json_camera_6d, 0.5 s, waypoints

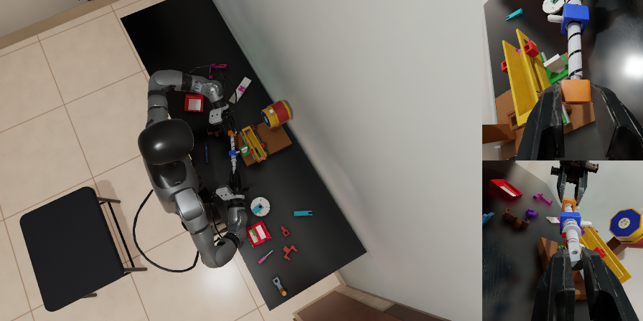R -25 44 1165, -7 -95 29, 79 -23 -56, 10. L -42 -113 1198, 35 86 37, -90 20 39, 24. Camera 1257, 0 -28 -96
{"right": {"position": [-0.025, 0.044, 1.165], "rotation": [-0.605, -0.192, -0.773, 0.794, -0.230, -0.563], "gripper": 0.010}, "left": {"position": [-0.042, -0.113, 1.198], "rotation": [-0.265, 0.468, -0.843, -0.899, 0.198, 0.392], "gripper": 0.024}}

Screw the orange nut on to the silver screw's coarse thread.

{"right": {"position": [-0.025, 0.044, 1.165], "rotation": [-0.605, -0.193, -0.773, 0.793, -0.231, -0.563], "gripper": 0.000}, "left": {"position": [-0.043, -0.109, 1.199], "rotation": [-0.265, 0.475, -0.839, -0.900, 0.190, 0.392], "gripper": 0.000}}
